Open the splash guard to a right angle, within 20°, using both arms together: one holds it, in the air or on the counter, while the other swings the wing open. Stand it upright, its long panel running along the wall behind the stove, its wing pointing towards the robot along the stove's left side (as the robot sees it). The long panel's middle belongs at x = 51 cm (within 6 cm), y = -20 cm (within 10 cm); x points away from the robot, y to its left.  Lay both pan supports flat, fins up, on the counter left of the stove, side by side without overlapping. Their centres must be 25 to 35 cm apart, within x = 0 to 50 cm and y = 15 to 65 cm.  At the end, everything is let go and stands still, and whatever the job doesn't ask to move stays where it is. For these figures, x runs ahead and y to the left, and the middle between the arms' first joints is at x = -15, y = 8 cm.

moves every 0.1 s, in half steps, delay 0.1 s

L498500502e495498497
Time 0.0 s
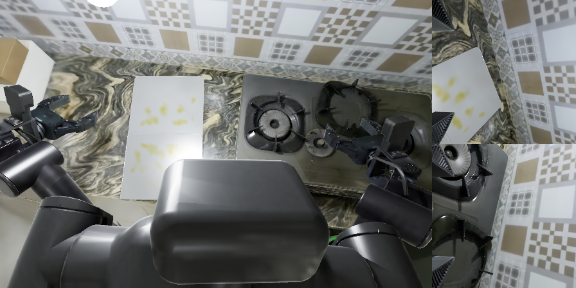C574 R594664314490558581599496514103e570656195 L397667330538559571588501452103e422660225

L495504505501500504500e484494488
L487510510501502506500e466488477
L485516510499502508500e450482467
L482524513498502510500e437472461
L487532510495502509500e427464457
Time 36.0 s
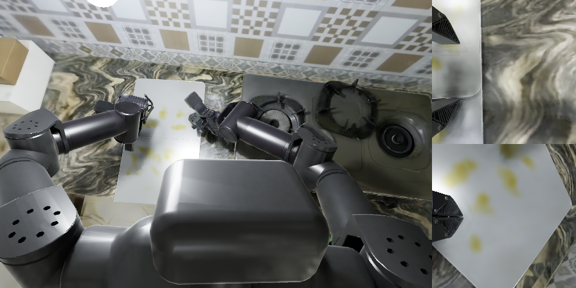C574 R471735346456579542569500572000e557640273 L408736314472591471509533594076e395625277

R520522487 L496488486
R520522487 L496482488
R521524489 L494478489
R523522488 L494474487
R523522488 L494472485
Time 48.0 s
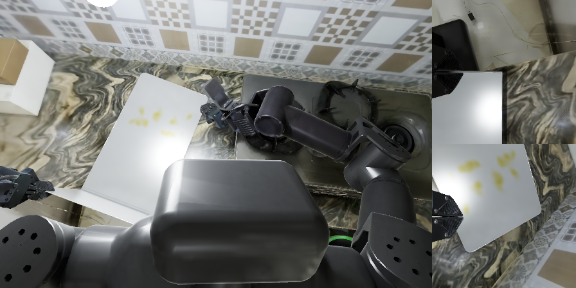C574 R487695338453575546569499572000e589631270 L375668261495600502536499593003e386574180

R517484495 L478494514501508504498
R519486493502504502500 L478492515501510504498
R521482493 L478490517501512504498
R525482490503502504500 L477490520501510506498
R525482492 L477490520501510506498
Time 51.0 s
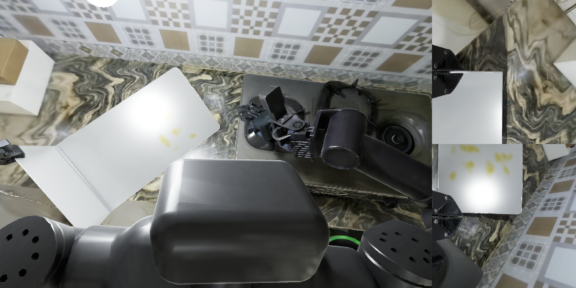C574 R518671326452564560578499563000e619616242 L362653284482596523579500561003e378575192

R521484491502502502500 L499486508505508505498
R525482490502504502500 L502484510507510507498
R524482488 L503486510507510505498
R524482488502502502500 L503486510507510505498e505496493
R523480490 L502486512507510505498e503496495
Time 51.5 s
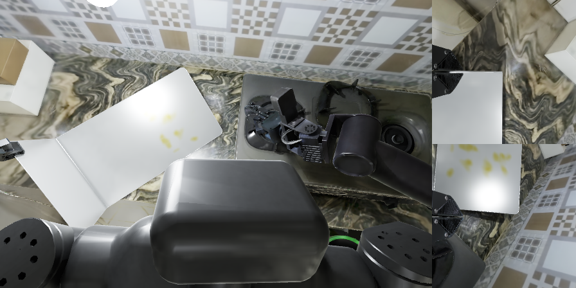C574 R523666324452562562579500561000e623611237 L364650287482594530584500554003e378577191

R519486491 L499488504503506506498
R517486493502502500500 L500488510505508505498
R517488491 L501484520507512507498
R517488491502502502500 L502482526509512507498
R517488491 L504482528509514505498
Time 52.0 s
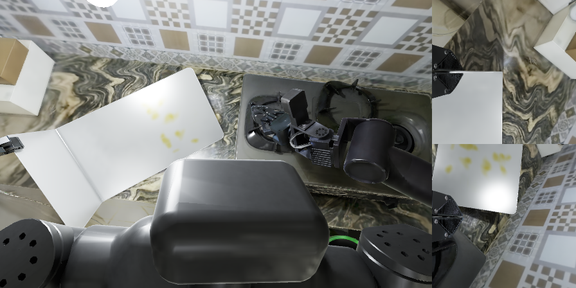C574 R528663322452561563580500560000e626605233 L364648291481591536589501546003e378577190

R515490492 L504484524509512505498
R508494497 L500486526509510505498
R502496498 L498486529509508505498
L499488531509508505498
L499488531509510505498
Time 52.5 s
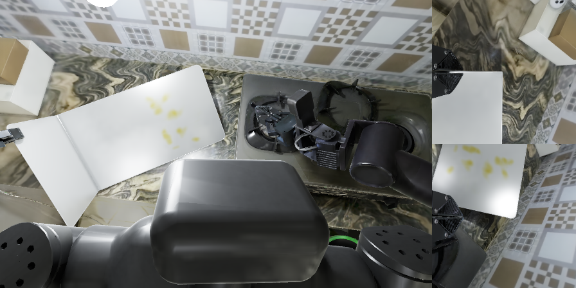C574 R529662321452560564580500560000e627602231 L365645297482588544593501538003e377580192

L501488530509510503498
L498488529507508503498e493500509
L497492521505506503498e497496507
L497492521505506503498
L498492525507506503498
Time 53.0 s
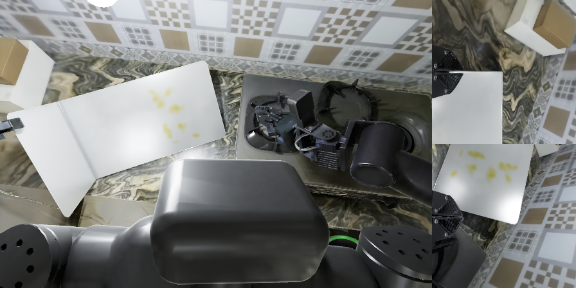C574 R529662321452560564580500560000e627602230 L366643304484585550595501530003e375581194

L501490530509508505498
L501492530509508503498
L503492530509508503498
L501492530509508503498
L500492526509506503498
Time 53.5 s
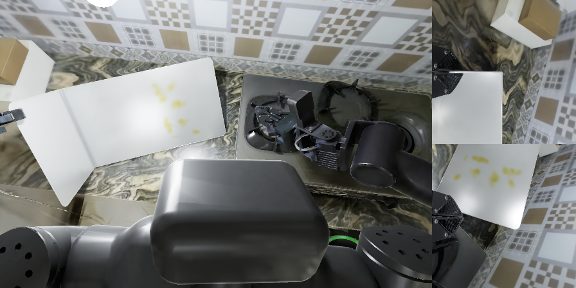C574 R529662321452560564580500560000e627602230 L367641311486581557597501523003e374584196

L500492526509506503498
L500494528510508502498
L501494530510508502498
L501494530510506502498e497500507
L503492532510508502498e497498507
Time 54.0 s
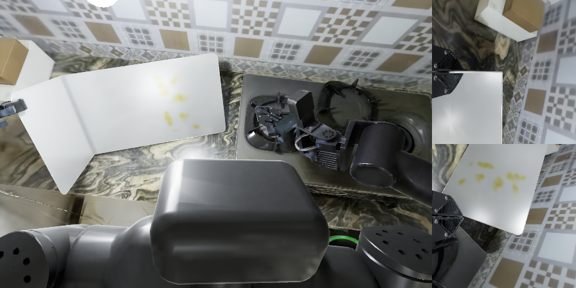C574 R529662321452560564580500560000e627602230 L367639319489575565599501516003e373586197

L502498526507508503498
L500500516504504501498
L499498520508504501498
L498496527510508502498
L498496529512508502498
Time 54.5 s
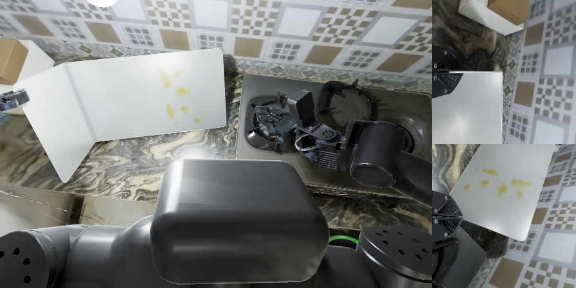C574 R529662321452560564580500560000e627602230 L368639324493571570600501509003e373587199

L499498531512508502498
L501498530512508500498
L499498518508504501498
L497500519510504500498
L496504525516508502498
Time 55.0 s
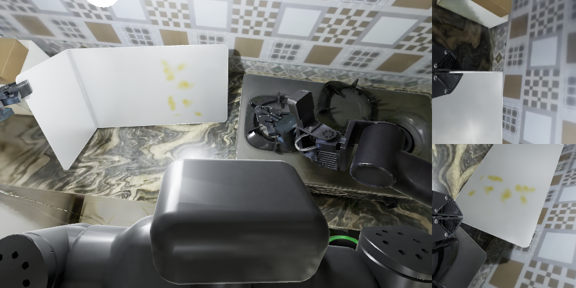C574 R529662321452560564580500560000e627602230 L369638331497563577600502502003e373590199

L494508527518508501498
L493508519514506500498
L493508519514504498498
L491510524516504500498
L491514524518506499498
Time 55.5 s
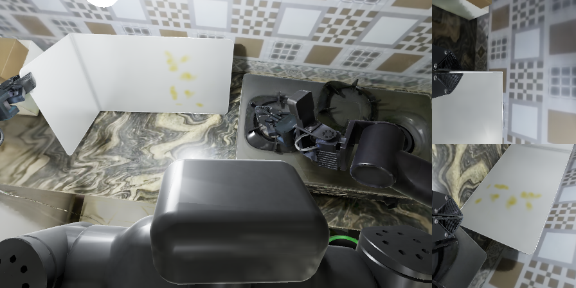C574 R529662321452560564580500560000e627602230 L369640338503551586600502495003e373593199

L491516524518506499498
L492512515510502498498e497504509
L494514515510502498498e496504511
L493518517514504500498
L490528516516504498498
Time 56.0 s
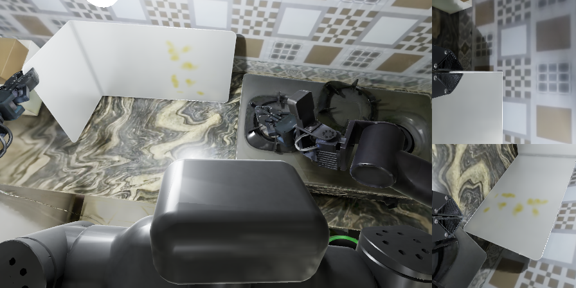C574 R529662321452560564580500560000e627602230 L368643342508539592599502490003e373597200

L491526518518504497498
L494516513512502498498
L495518507510502498498
L493520505516502500498
L490530502518502497498
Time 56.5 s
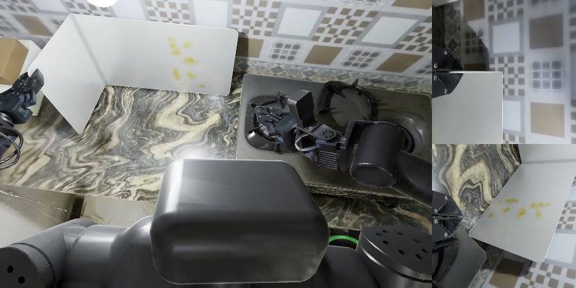C574 R529662321452560564580500560000e627602230 L367648345512527596599502487003e373602203

L492530503518502497498
L493518505512500498498
L494518503512500498498
L494518501516500498498
L491530497514500498498
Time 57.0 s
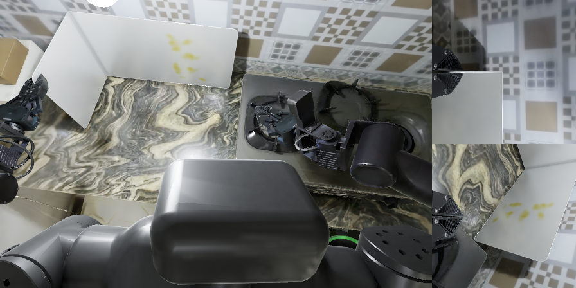C574 R529662321452560564580500560000e627602230 L366654344514514598599502485003e374610206

L492526499516500498498e508540523
L492522499516498498498
L496526503510498498498
L499524506
L497518507
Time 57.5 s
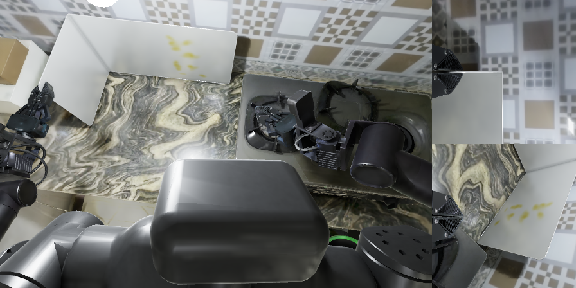C574 R529662321452560564580500560000e627602230 L365661343515505599599502485003e376618210

L499508504500500500528
L498502502500500500528
L498502500500500500523
L498500502500498500510
L498502502
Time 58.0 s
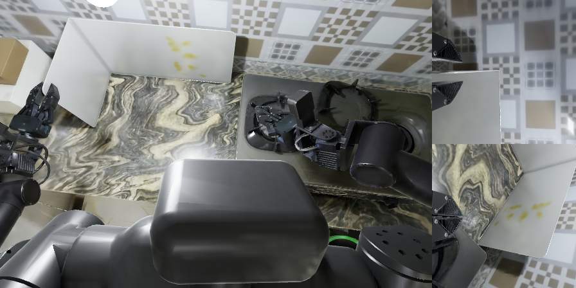C574 R529662321452560564580500560000e627602230 L365662343515505599599502485028e376620211

hold
hold
hold
hold
L500498510484500500500
L501496522470500503500
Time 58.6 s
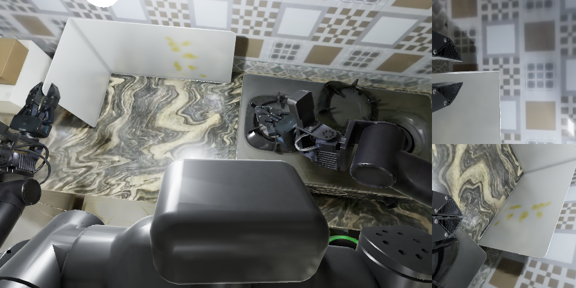C574 R529662321452560564580500560000e627602230 L364664344513510599599500487030e375618211

L511486521479504505500e476444504
L513492516477504506500
L505498521470500503500
L510484523478502503500
L511492521480502503500
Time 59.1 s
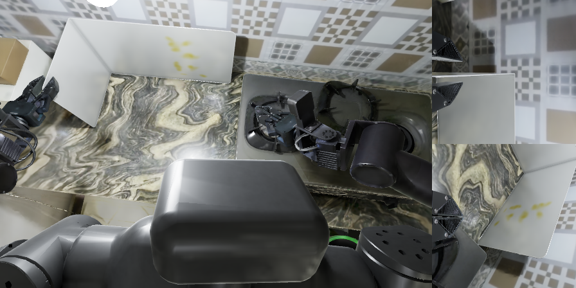C574 R529662321452560564580500560000e627602230 L365661350513532594599500486030e370605213

L506498523476502504500
L509488533477502506500
L509488535479502505500
L513492534480502503500
L509494533480502503500
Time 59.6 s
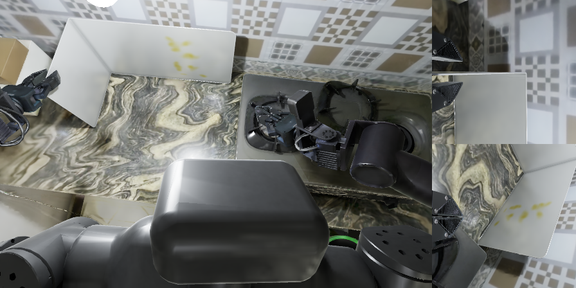C574 R529662321452560564580500560000e627602230 L366662355512552585599499486030e367599221

L507494529484502502500
L507494529486502504500
L506496527486502504500
L508492529488502502500
L506494525490500502500
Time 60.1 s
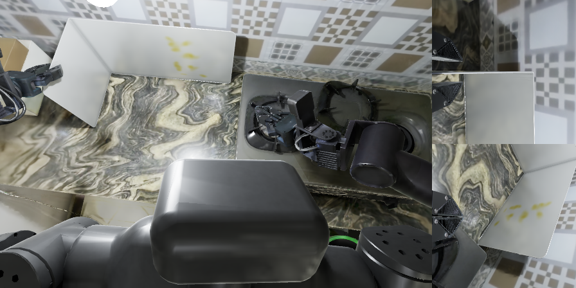C574 R529662321452560564580500560000e627602230 L367663361512564576599499485030e366595231

L506494523490500503500
L505494521490502503500
L505492519
L507494517496500501500
L506498513494500501500
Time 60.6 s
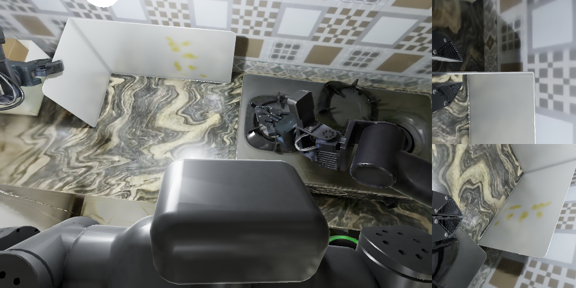C574 R529662321452560564580500560000e627602230 L367663364510570571599500486030e366592239

L506496515494502501500
L504494516494502501500
L504496516494500501500
L506494515496500501500
L506496513494502501500
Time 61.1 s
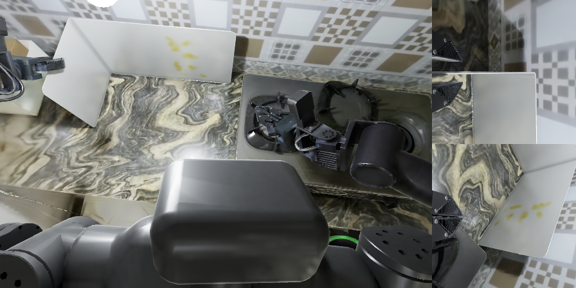C574 R529662321452560564580500560000e627602230 L368664367510574567599500486030e367590244

L504496514
L506494515496500501500
L506496513494500501500
L506494515494502501500
L506494515496502501500
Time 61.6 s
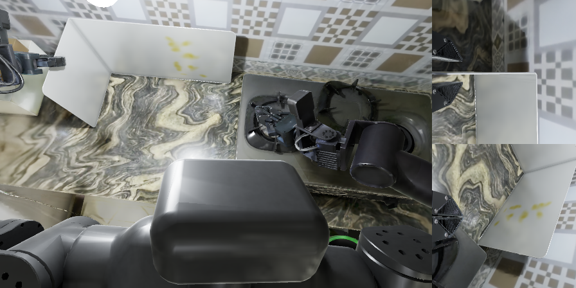C574 R529662321452560564580500560000e627602230 L368664369509578562599500486030e368589249

L506496511
L505496507
L503498504
L505498503
L505498503
L505498503
hold
